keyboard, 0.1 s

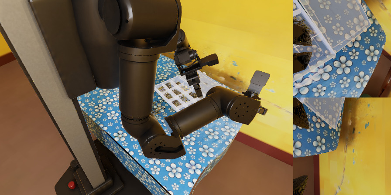R 450 577 561, 51 59 63, 79 -3 -62, 92. L 280 641 682, 46 89 -2, -3 -1 -100, 12. Camera 697, 0 69 72, 100 0 0

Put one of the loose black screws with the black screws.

L> a12 r1 w3 q1 j1 x1
